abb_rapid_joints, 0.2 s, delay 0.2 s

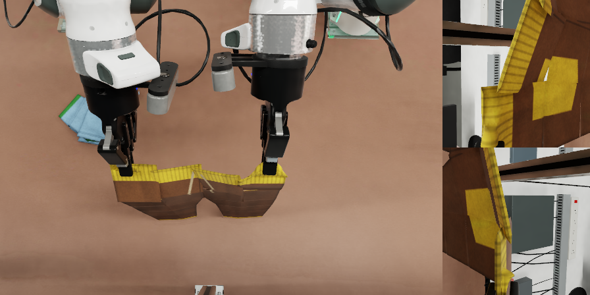R joints 37 29 -5 -58 -21 119 -52, 732 -137 505, 62 0 -79, 79 -1 62, 12. L joints -12 35 -42 -55 59 115 37, 734 103 540, 73 -1 -68, -68 1 -73, 12. Camera 873 28 1040, -32 -1 -95, -2 100 0
T_ROB_R: MoveAbsJ [37.1,29.2,-4.8,-58.2,-20.9,119.1,-52.0], vmax, fine, tool0;
T_ROB_R: g_MoveTo 12.4;
T_ROB_L: MoveAbsJ [-11.8,34.9,-42.1,-55.4,58.8,114.9,36.9], vmax, fine, tool0;
T_ROB_L: g_MoveTo 11.8;

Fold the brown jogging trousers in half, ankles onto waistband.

T_ROB_R: MoveAbsJ [38.0,30.0,-5.7,-56.7,-21.4,118.5,-51.0], vmax, fine, tool0;
T_ROB_R: g_MoveTo 0.3;
T_ROB_L: MoveAbsJ [-13.4,36.4,-41.2,-52.5,58.9,114.1,37.6], vmax, fine, tool0;
T_ROB_L: g_MoveTo 0.0;
